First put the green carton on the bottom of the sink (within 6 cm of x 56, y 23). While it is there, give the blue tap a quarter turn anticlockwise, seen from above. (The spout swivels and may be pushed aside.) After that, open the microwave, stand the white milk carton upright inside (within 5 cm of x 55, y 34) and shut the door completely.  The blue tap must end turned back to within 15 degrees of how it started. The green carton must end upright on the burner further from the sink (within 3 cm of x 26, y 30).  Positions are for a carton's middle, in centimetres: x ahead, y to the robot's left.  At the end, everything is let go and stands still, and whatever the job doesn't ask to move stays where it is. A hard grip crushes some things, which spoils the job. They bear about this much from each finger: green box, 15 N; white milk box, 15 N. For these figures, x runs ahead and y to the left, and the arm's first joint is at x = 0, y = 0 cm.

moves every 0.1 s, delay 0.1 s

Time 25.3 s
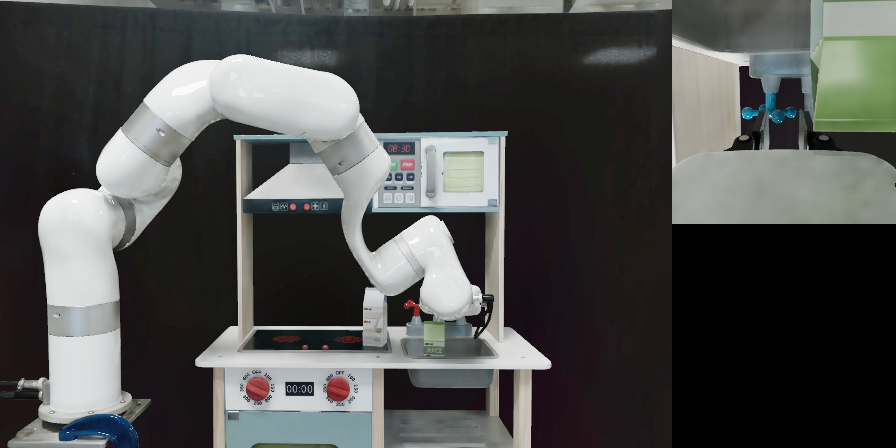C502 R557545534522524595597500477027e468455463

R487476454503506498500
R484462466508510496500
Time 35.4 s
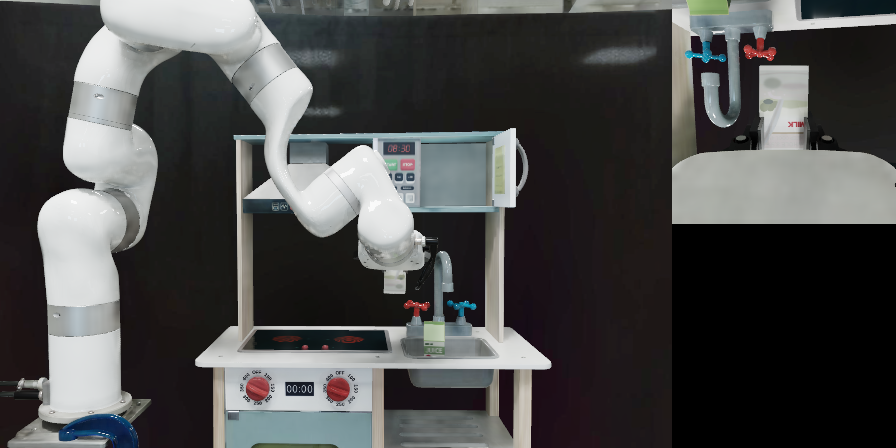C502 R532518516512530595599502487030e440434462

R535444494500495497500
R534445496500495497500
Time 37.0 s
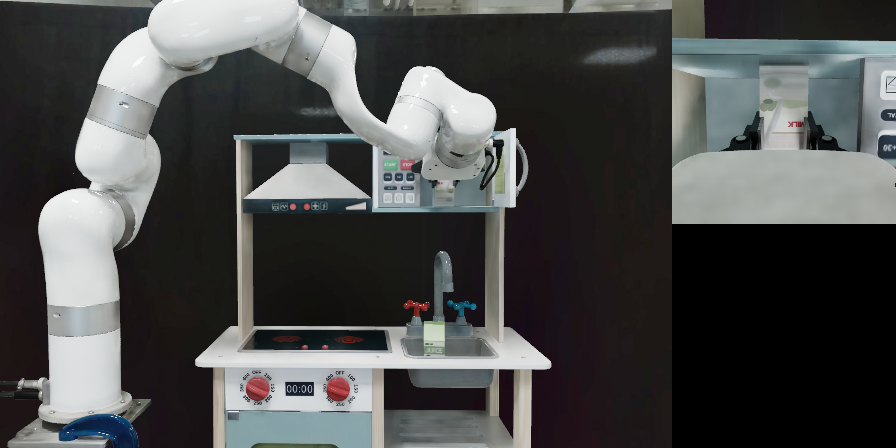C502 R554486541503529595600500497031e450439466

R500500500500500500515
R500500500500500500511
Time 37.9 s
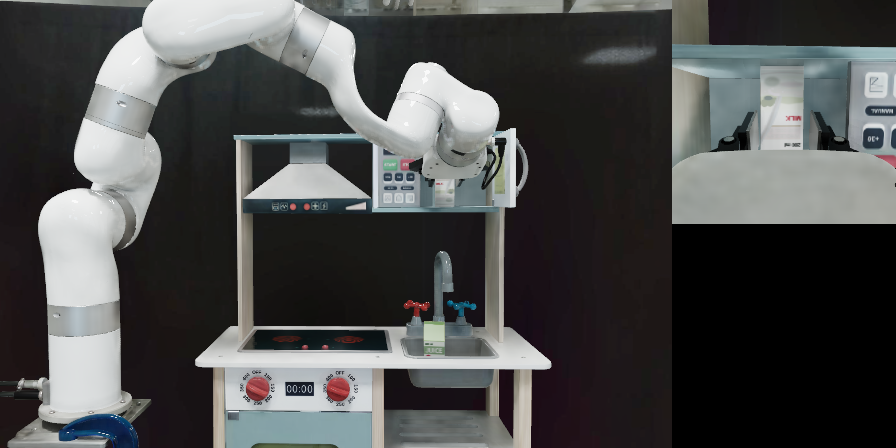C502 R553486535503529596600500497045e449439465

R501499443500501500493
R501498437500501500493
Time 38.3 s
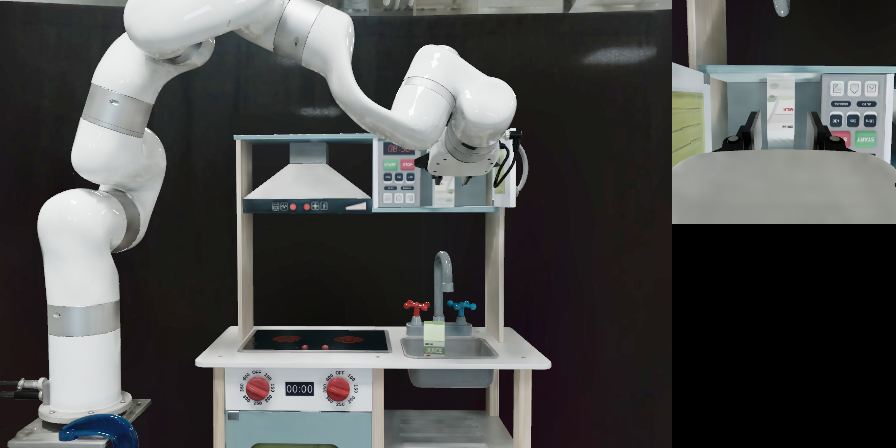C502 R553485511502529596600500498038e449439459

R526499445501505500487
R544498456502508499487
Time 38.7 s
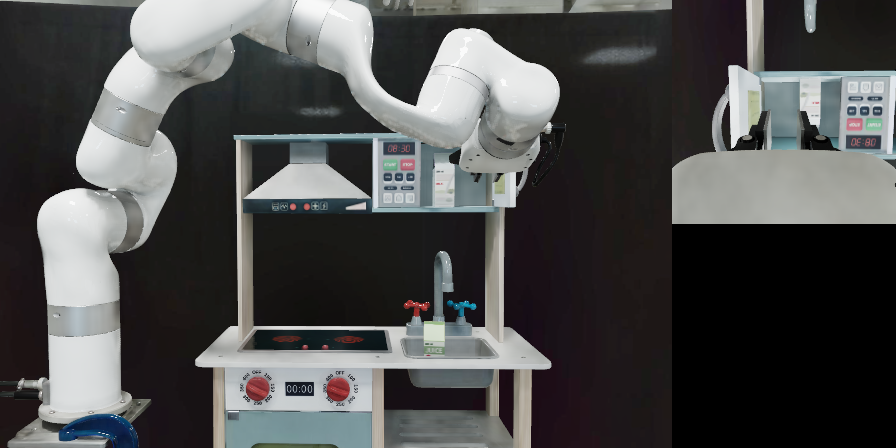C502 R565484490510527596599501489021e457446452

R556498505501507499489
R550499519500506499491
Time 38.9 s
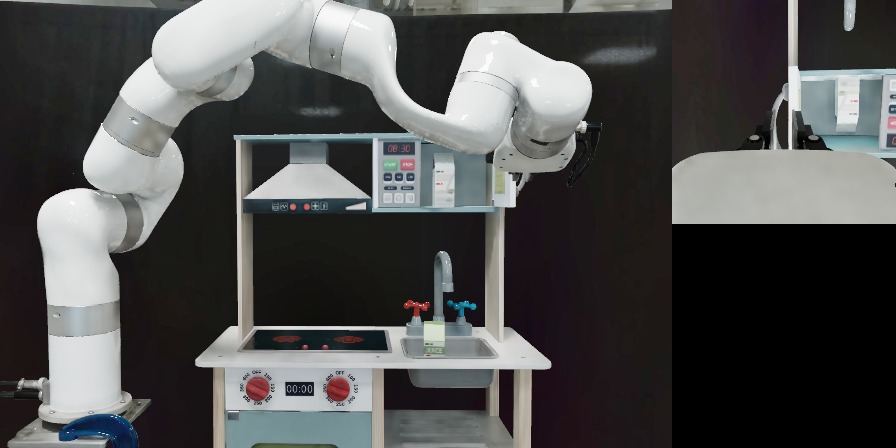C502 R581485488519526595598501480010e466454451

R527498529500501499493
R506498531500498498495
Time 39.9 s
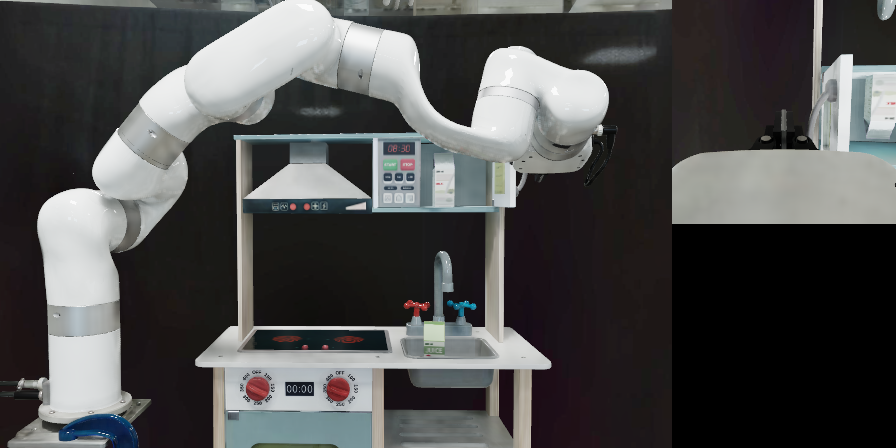C502 R585484499516526595599500484000e470458453

R467499509500488500500
R466500516500487500500
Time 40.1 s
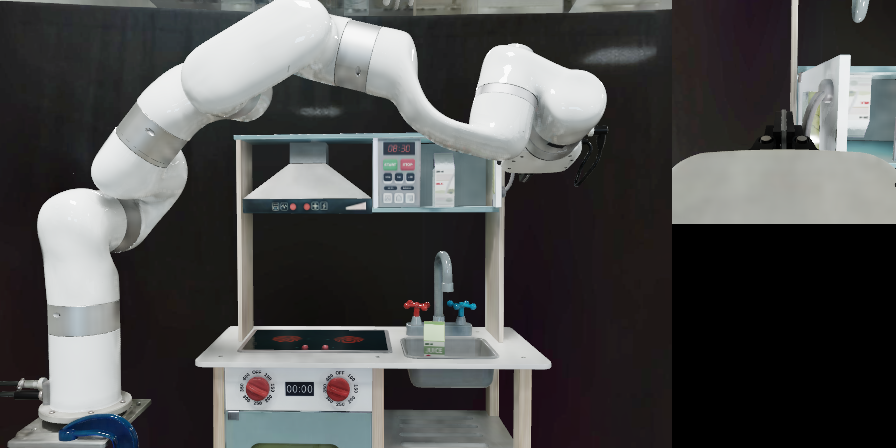C502 R578484501507526596600500493000e469457453

R465500521500487501500
R468499527501489501500
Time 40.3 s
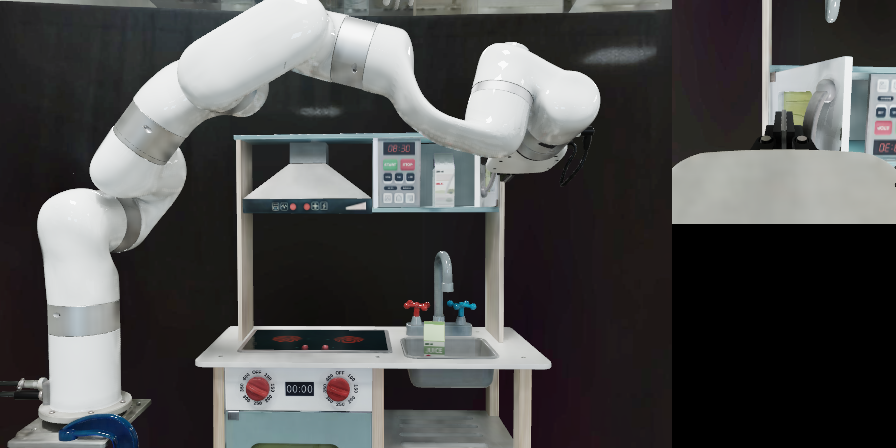C502 R569484506495526596600500505000e467455454

R470499531501491500500
R471500532500495500500
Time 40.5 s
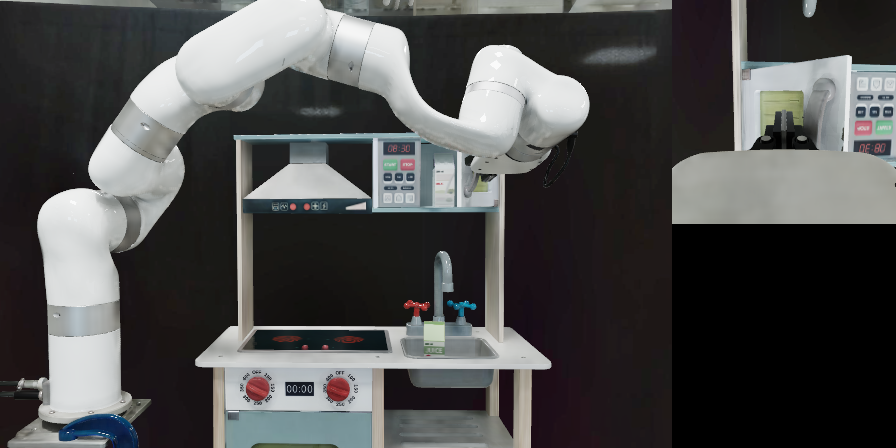C502 R565484510491526596600500510000e466453455

R473500532
R479500530500502501500
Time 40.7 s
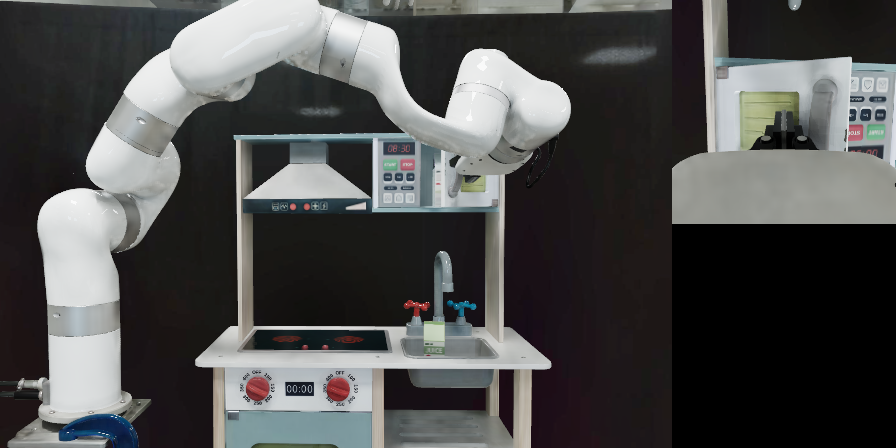C502 R559484516489526596599499512000e462449457

R485500529500504501500
R490501522500504500500
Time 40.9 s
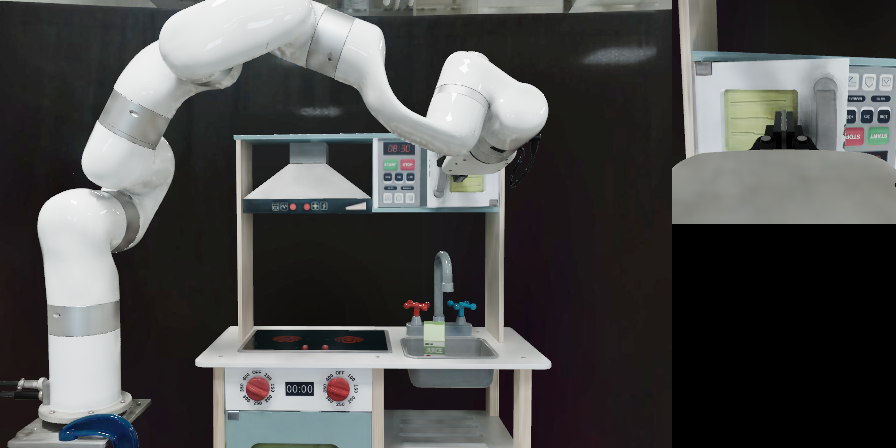C502 R556484524492526596600500508000e457444460

R493501518500503500500
R496501510
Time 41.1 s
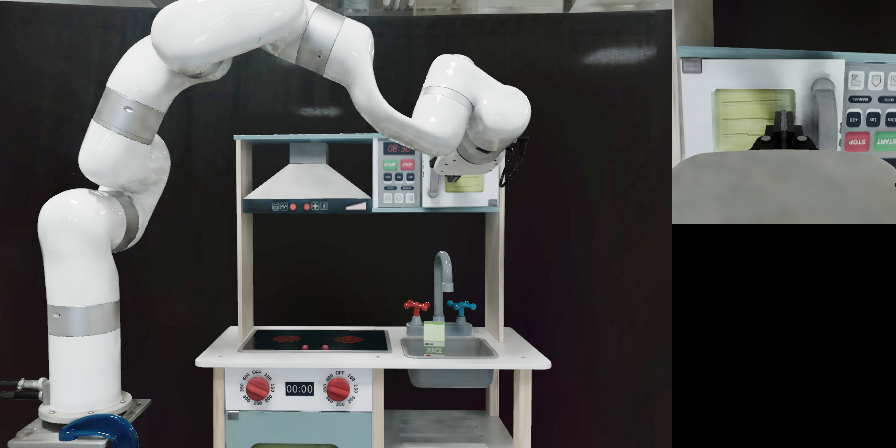C502 R555484526495526596600499506000e455442461

R496500506
hold
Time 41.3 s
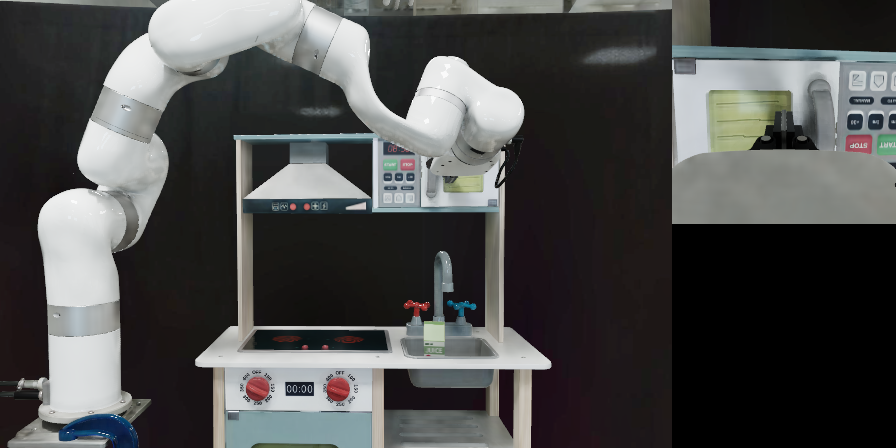C502 R554484528495526596600500505000e454442462

hold
hold
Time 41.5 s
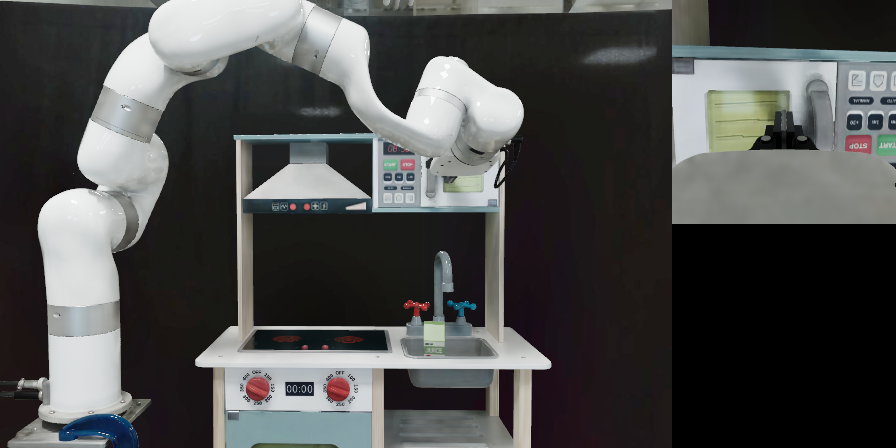C502 R554484528495526596600500505000e454442462

R500501487500500500514
R500502475500500500507
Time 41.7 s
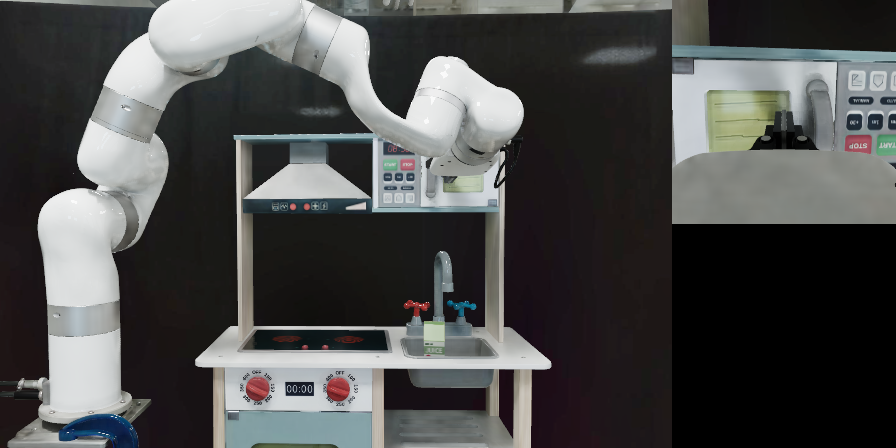C502 R553484528494526596600500506001e454442461

R499518461496502500510
R496533456493503500506
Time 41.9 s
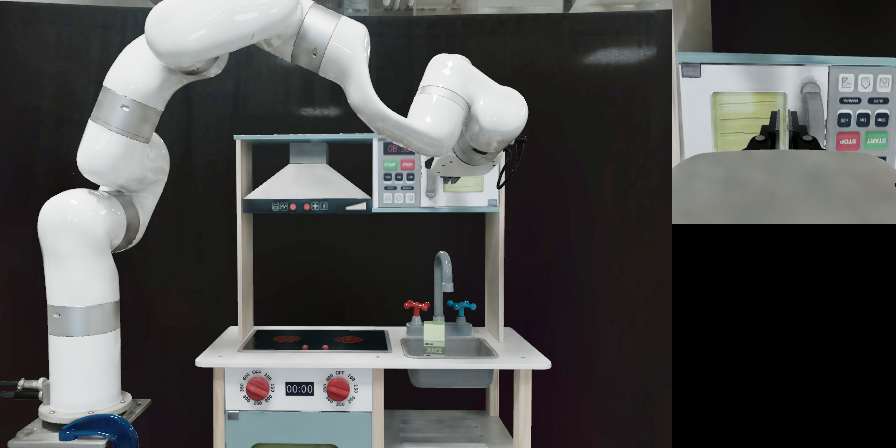C502 R553486521495527596600499506007e454442460

R492550468490504501516
R490561482487505502513
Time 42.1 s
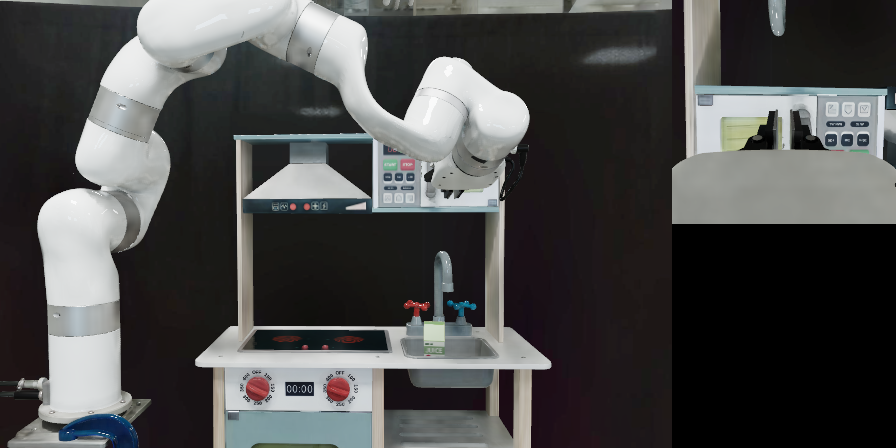C502 R552494512498533594600499503013e453441459

R486563492487505502519
R486563491487505502514
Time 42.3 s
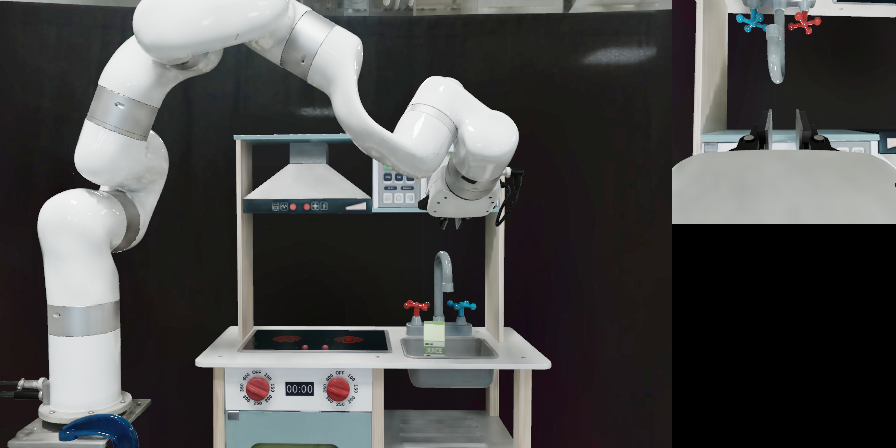C502 R550511508502545589600500497026e451440460

R485564491487505502519
R486565491486505502514
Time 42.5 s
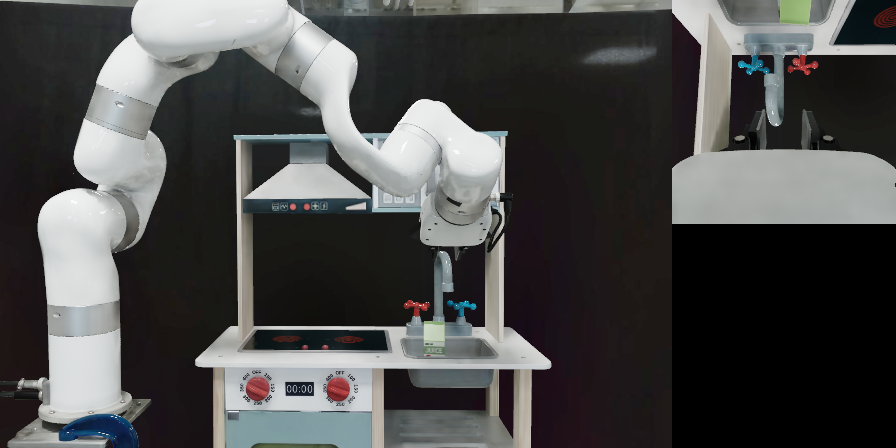C502 R549521506505552585600500494034e451440461

R487563497487504502518
R489561504488504502512
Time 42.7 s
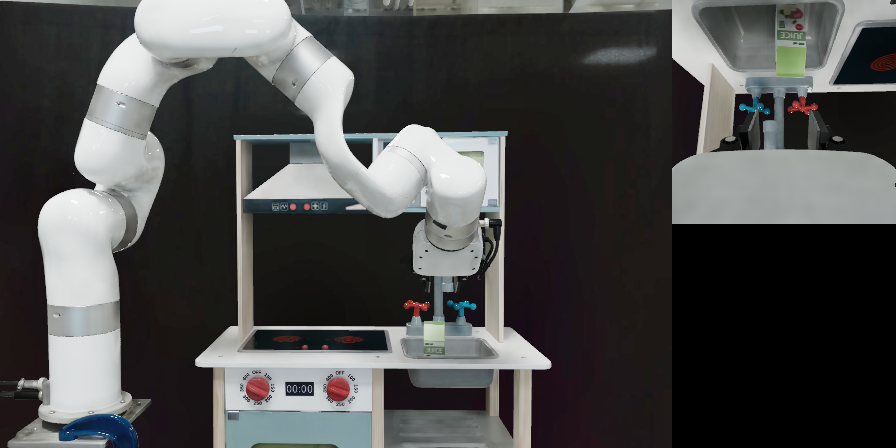C502 R547534504508561579599500490045e451440462

R492546512491503502507
R495531519494501501500
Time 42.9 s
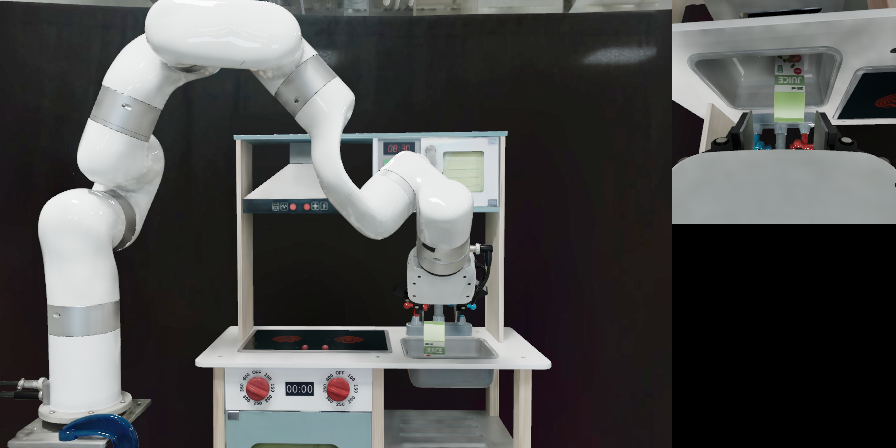C502 R545546505510568573599500486053e453441464

R499514512497500500500
R497504505
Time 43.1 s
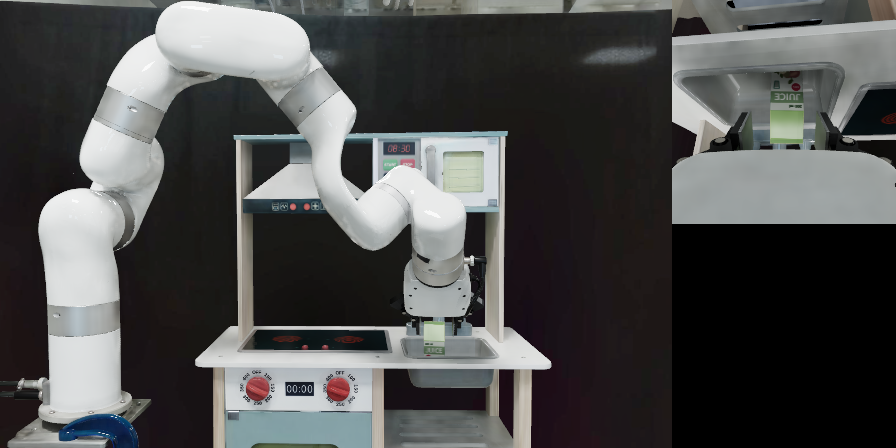C502 R545551508511570570599500486054e454442465

hold
hold
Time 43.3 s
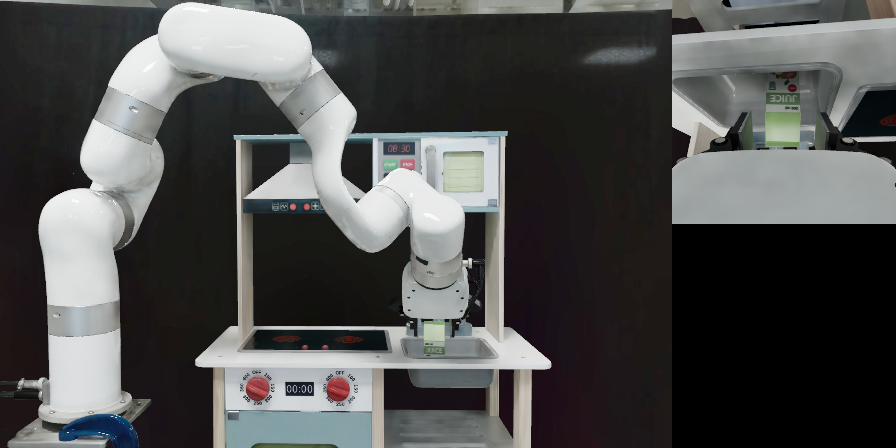C502 R544552509510571570599500486054e455442466

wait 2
R502508508
R503515515
R501520523500499501495
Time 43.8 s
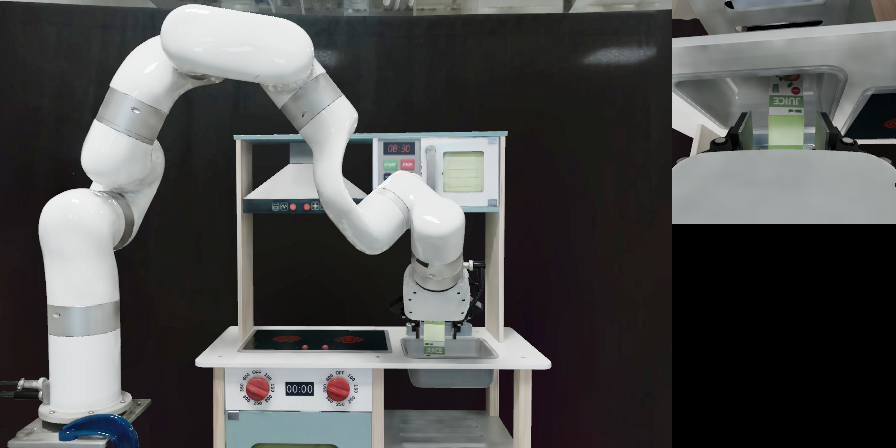C502 R545554510511571570599499485054e456443466

R502522524500500500495
R502521523500500500493
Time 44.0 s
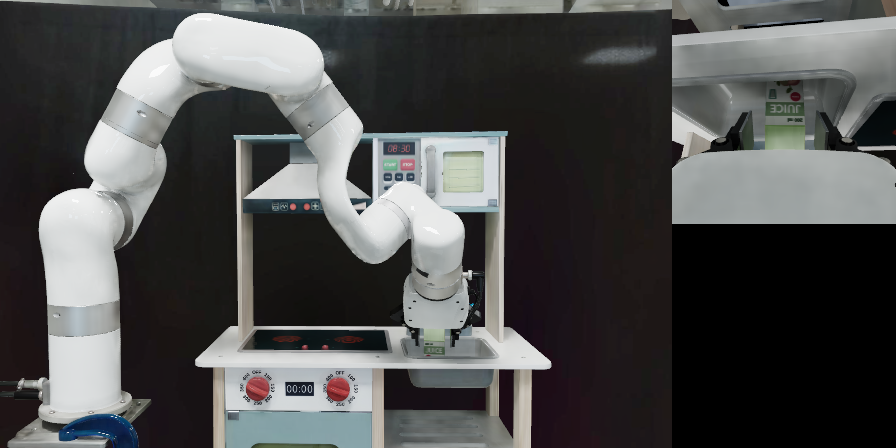C502 R546558515511571570599500485052e459445468

R501519521500499501493
R501510512500499500493
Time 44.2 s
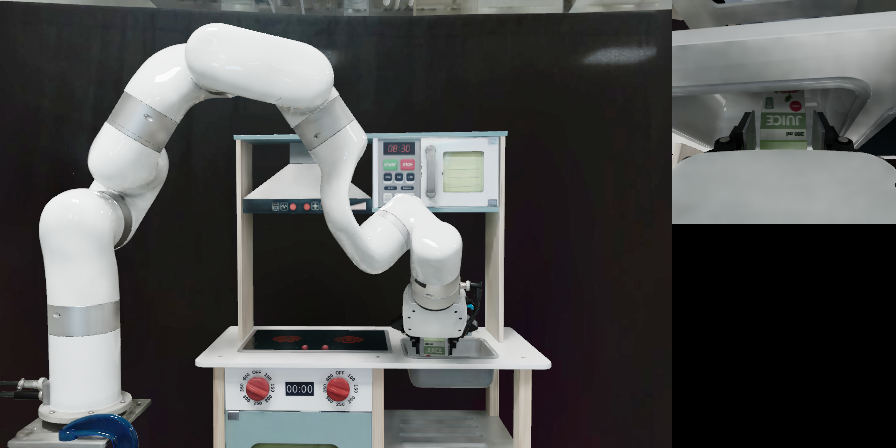C502 R546564520510571570599500485047e462448469

R500503504500500500493
R501499501500500500493
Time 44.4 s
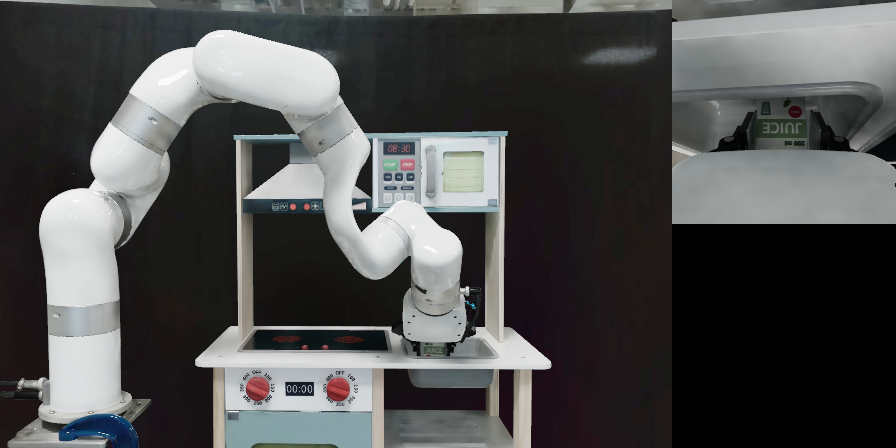C502 R546564521510571570599500485042e463449470

R500499501500500500493
R501499501500500500493
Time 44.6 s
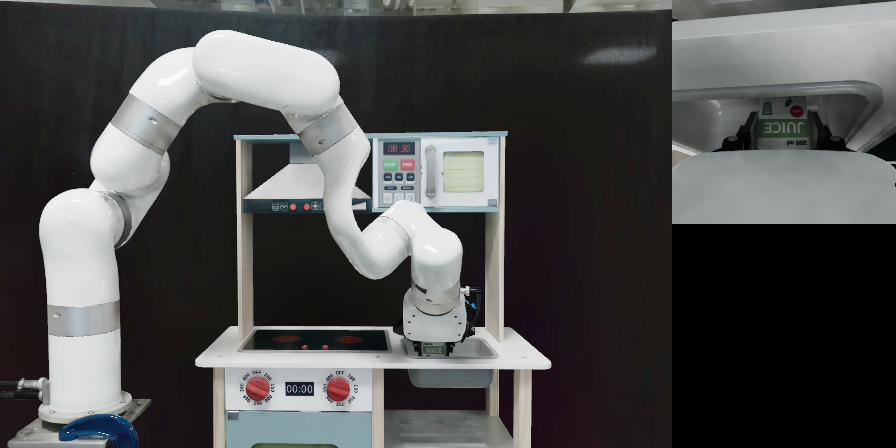C502 R546564521510571570599500485039e463449470

R500500501500500500493
R500500501500500500493
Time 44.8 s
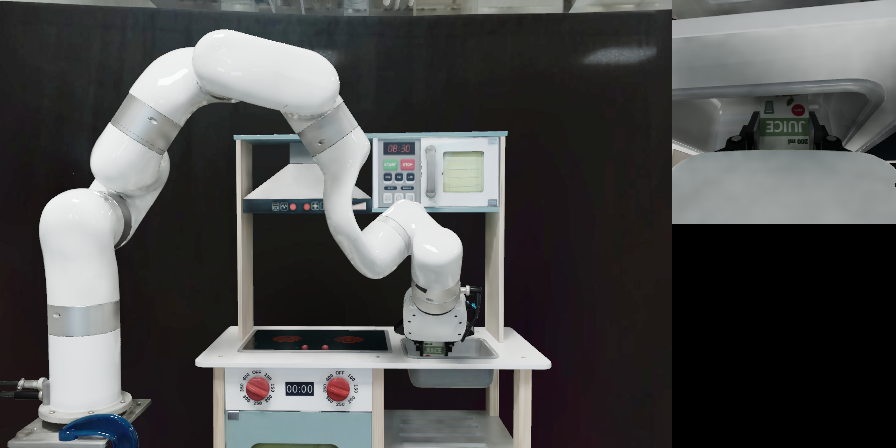C502 R546564521510571570599500485035e462449470

R500500500500500500493
R500490501500500500493
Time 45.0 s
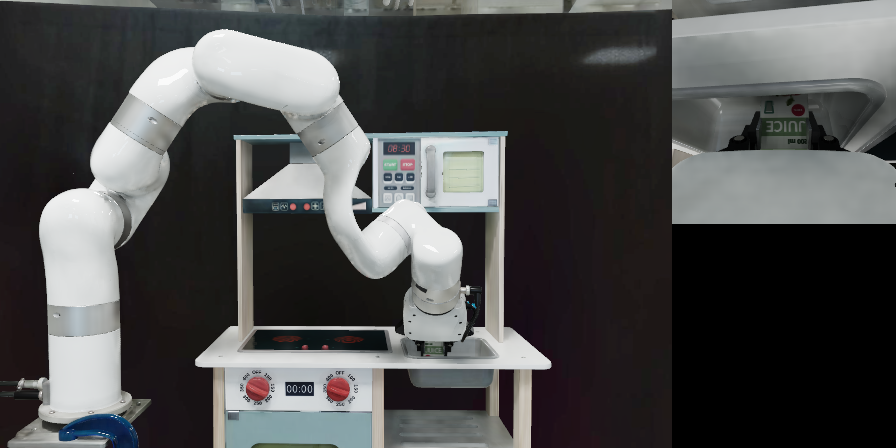C502 R546564521510571570599500485032e462449470

R500480501500499500493
R501465501500499499495
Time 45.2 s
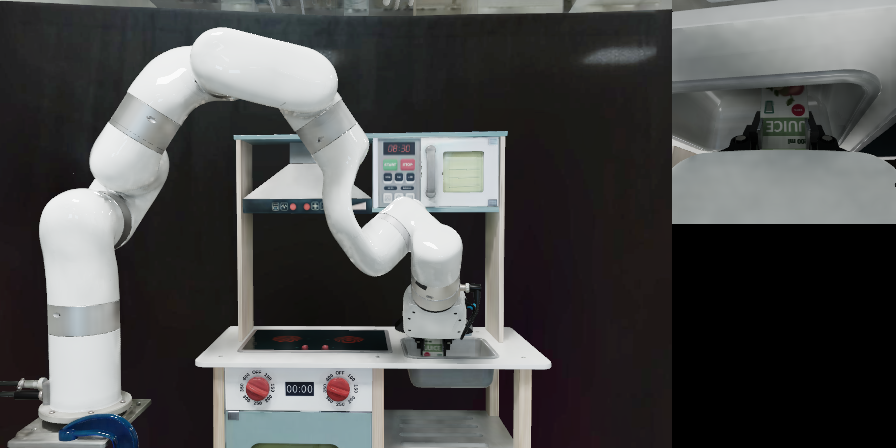C502 R546561521510571570599501485031e461447470

R501456500500500499495
R501461500500500499507
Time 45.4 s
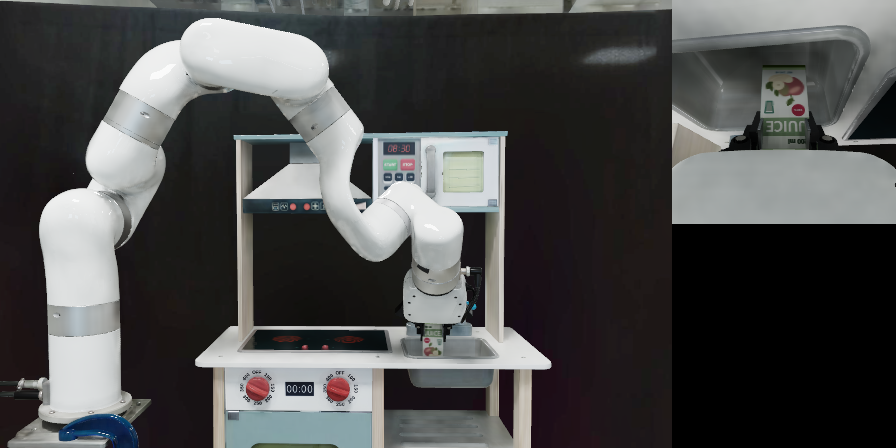C502 R546551521510571570599501486031e456443469

R501472500
R500487500
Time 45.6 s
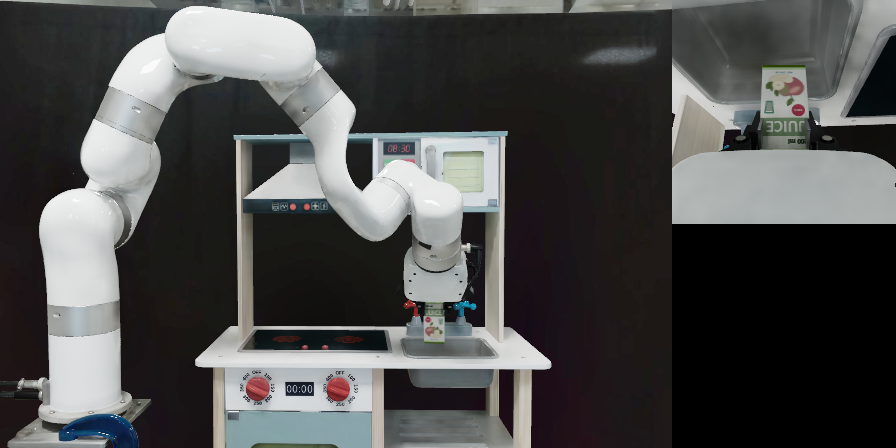C502 R546546521510571570599500485031e454441469

R500496501
hold
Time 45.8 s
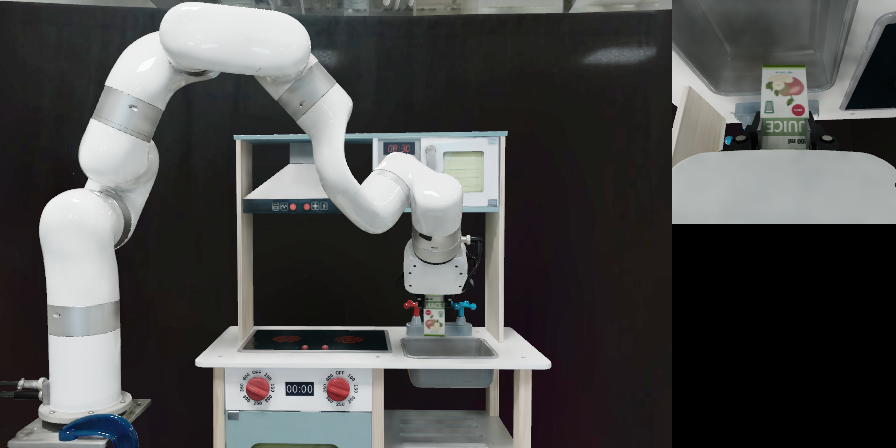C502 R546544521510571570599500485031e452441469

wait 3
R490498502
R479496503
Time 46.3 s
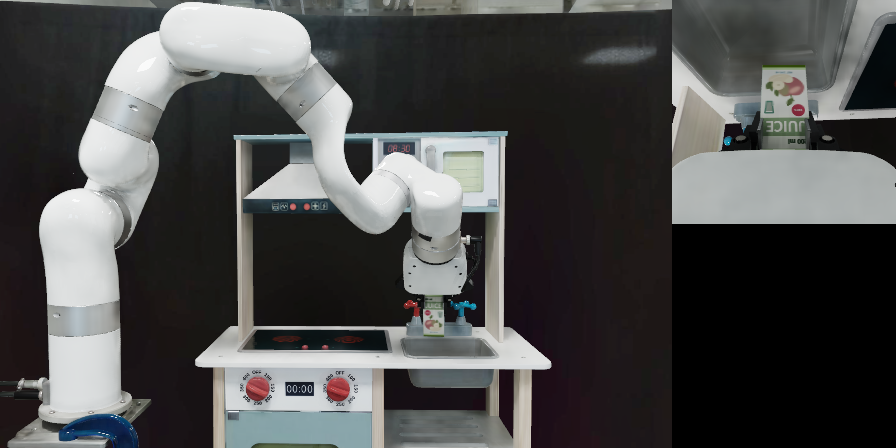C502 R546544521510571570599500485031e452440469

R462493507
R449491509
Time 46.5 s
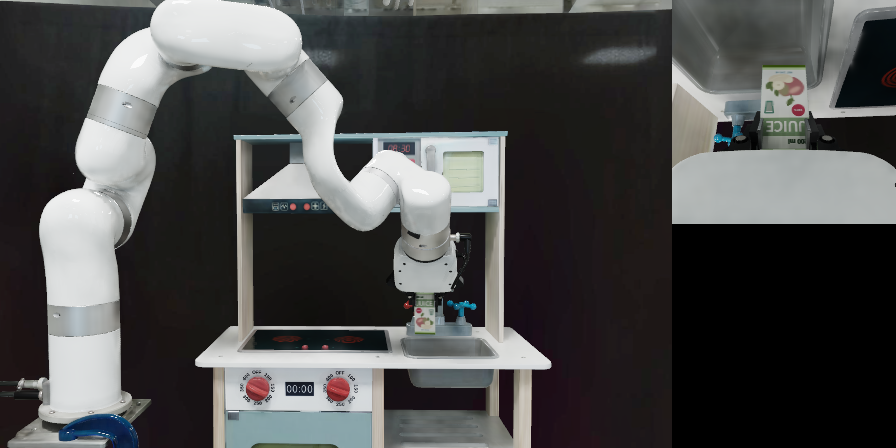C502 R538542522511571570599500485031e445437469

R442492512500498500500
R440495513
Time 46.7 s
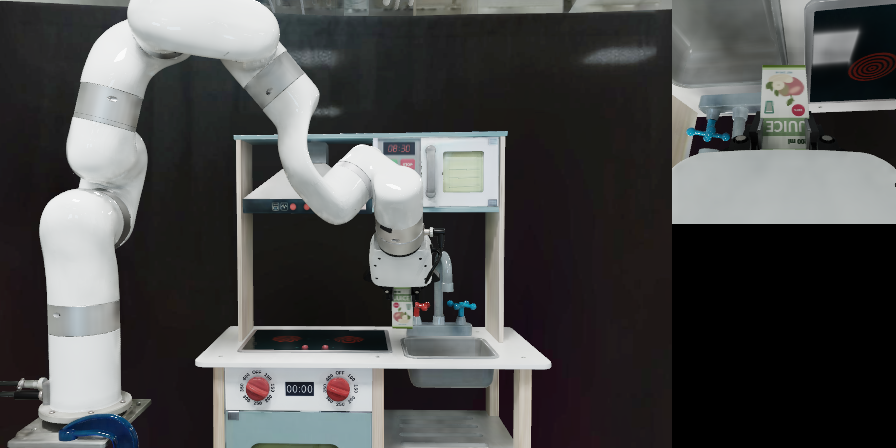C502 R530540524511570570599500485031e439434469

R439499515499497501500
R439502517499495501500
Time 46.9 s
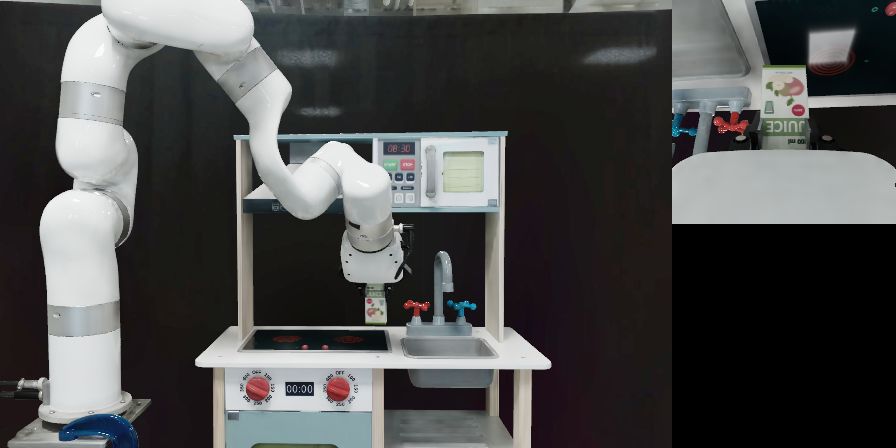C502 R514539528509571570599500487031e427430470

R441503518500495500500
R441503518500495500500
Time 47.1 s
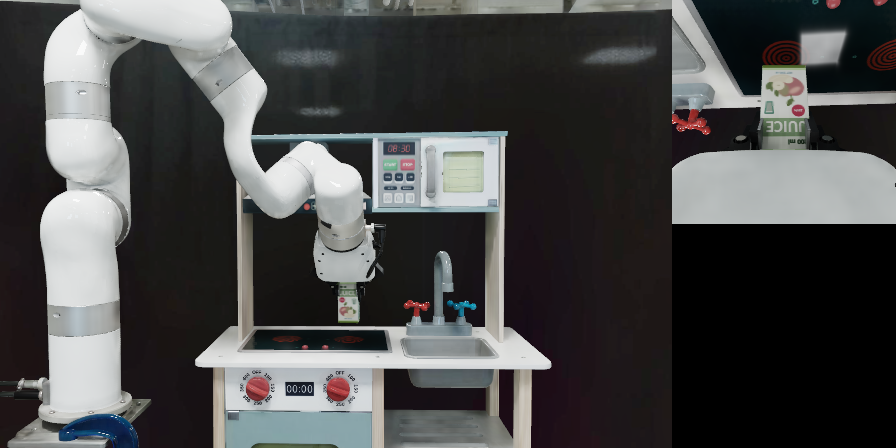C502 R505540531507571570599500490031e421429470

R441504517499495500500
R443505517499495500500
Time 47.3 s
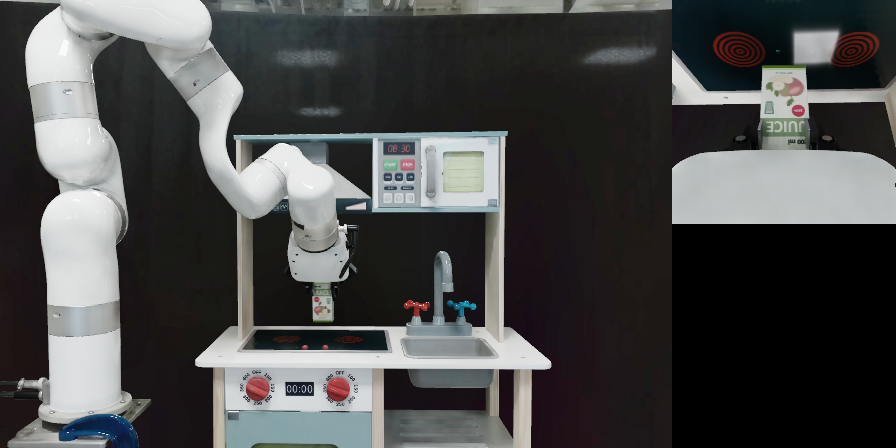C502 R493540535505570571600500492031e413428469

R460515511500496500500
R478524505
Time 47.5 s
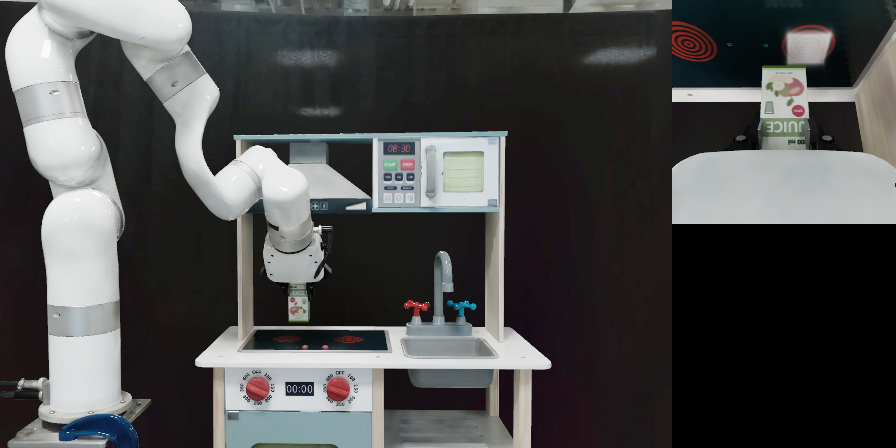C502 R482542539503570571600499496031e408428469

R490522501
R496515501
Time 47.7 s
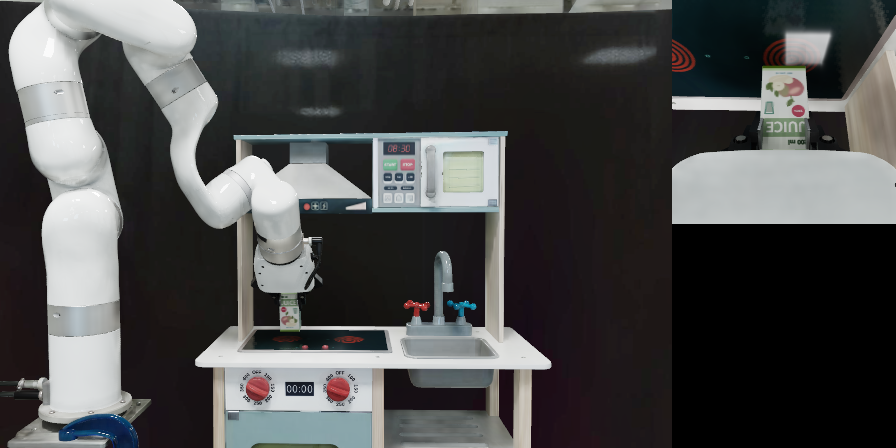C502 R479547539503571571600499497031e410428469

R500507501
hold
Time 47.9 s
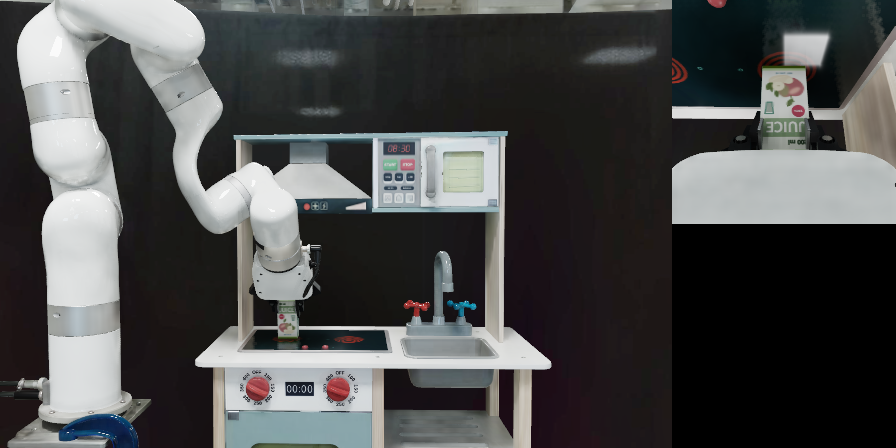C502 R479549539503571571600500496031e412428470

R500500501500499500525
R500500500500499500525
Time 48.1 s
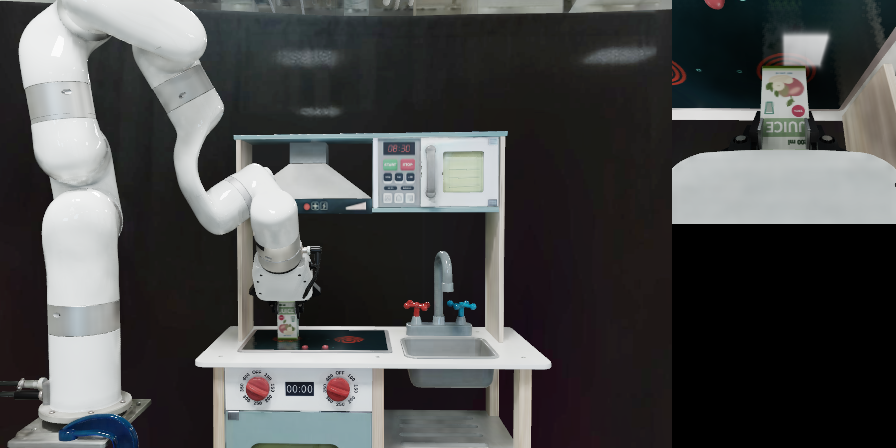C502 R479549539502571571600500497034e412428470

R501500500500500500518
R501500500500500500505
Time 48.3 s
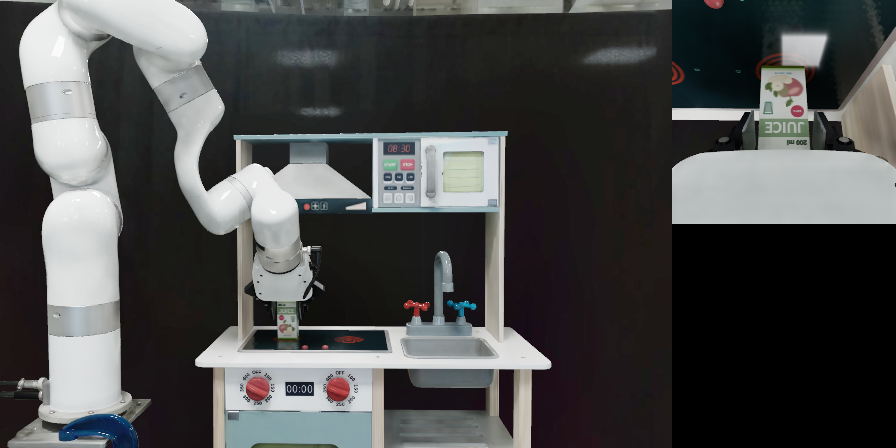C502 R479549539502571571600500497052e412428470

hold
hold
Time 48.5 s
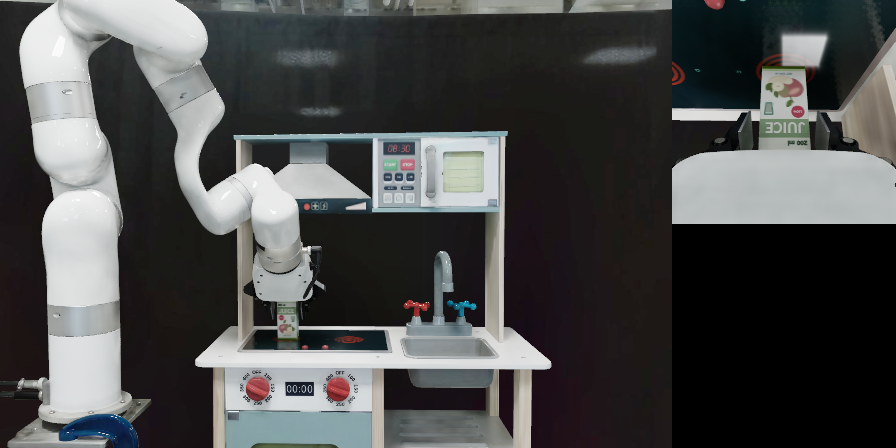C502 R479549539502571571600500497055e412428470

hold
R501492493
R500484485
R501475475500501499509
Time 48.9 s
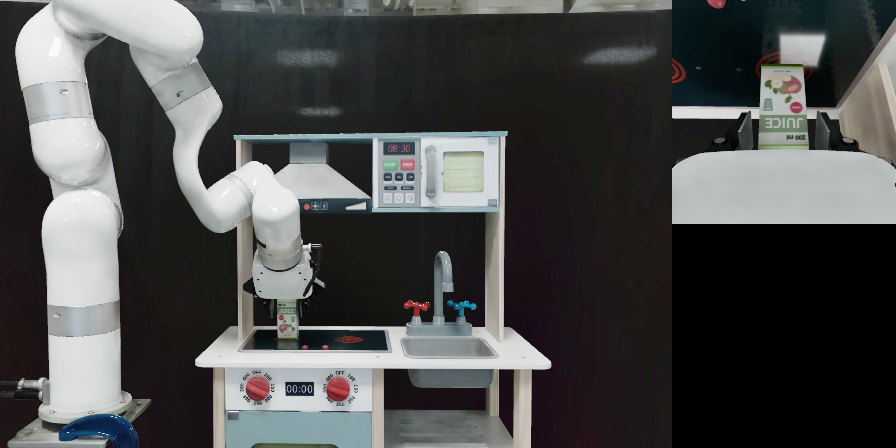C502 R479547537501571571600501498055e409428469

R501470468500501499509
R503467466500502499522
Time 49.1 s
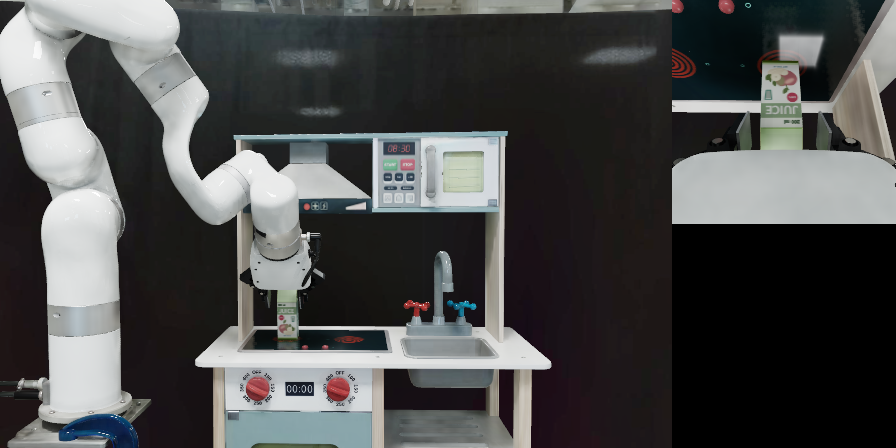C502 R478542532500571570600501499059e401429467

R503467467500502499518
R503473473501501499521
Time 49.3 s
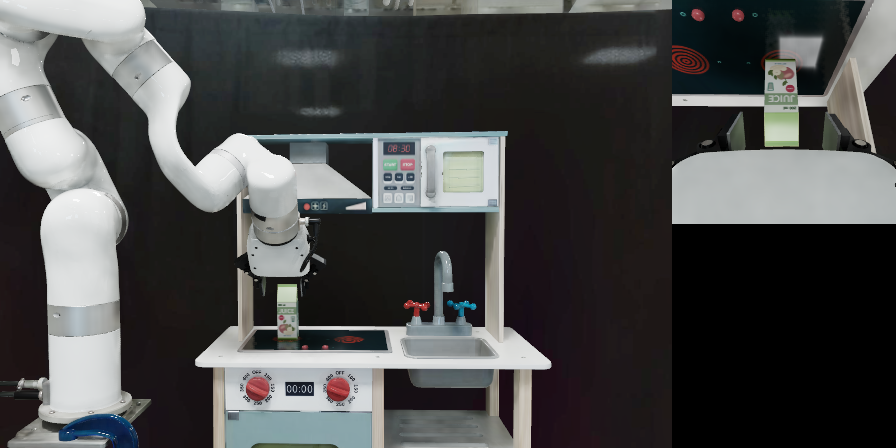C502 R478535525500571570600501498072e392431465

R503479479501501499512
R502489489500501499507
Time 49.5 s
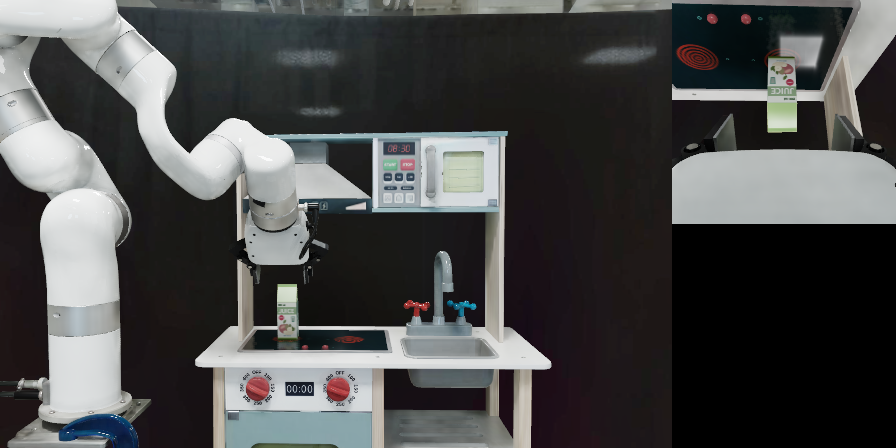C502 R478530520501571570600501498084e386433465

R503495497
hold
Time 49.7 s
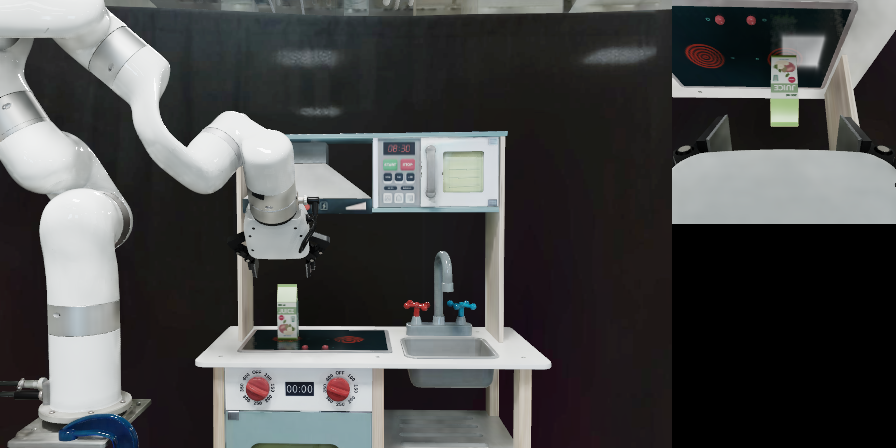C502 R479528518502571570600500497088e384434465

hold
hold
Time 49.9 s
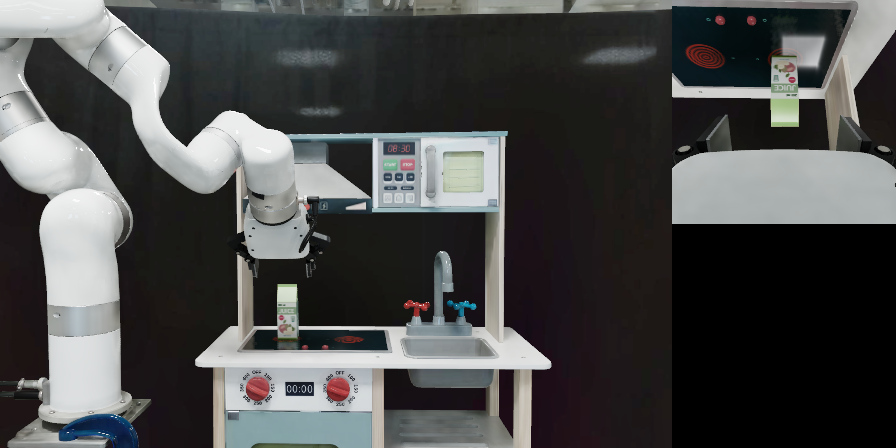C502 R479528518502571570600500497088e383434465

hold
hold
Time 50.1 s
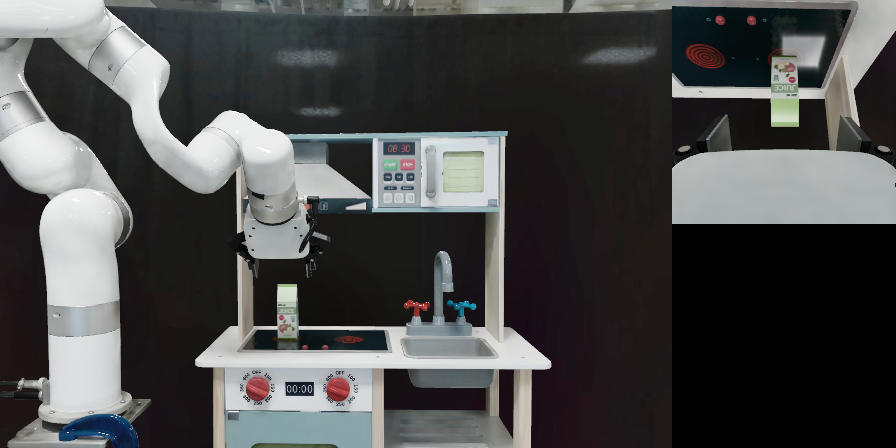C502 R479528518502571570600500497088e383434465

hold
hold
